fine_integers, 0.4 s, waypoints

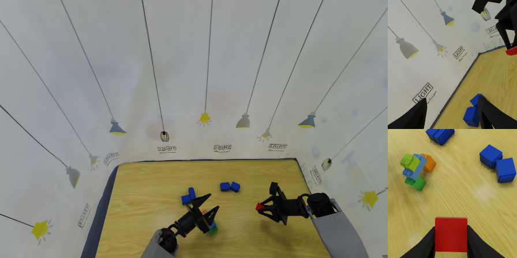R 406 -219 138, 18 71 -68, 81 -50 -31, 31. L 412 -16 193, 61 -79 5, -63 -53 -57, 54. Base. Camera 157 60 931, 64 -1 -77, 0 -100 1
40556,-21882,13822,-21892,-10379,-6756,3097,41204,-1561,19259,14716,-13908,21034,5372,0,0,0

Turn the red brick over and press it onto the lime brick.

42268,-20132,17263,-20383,-9220,-6661,0,41614,-2510,19263,14627,-13994,20951,5467,0,-1,0
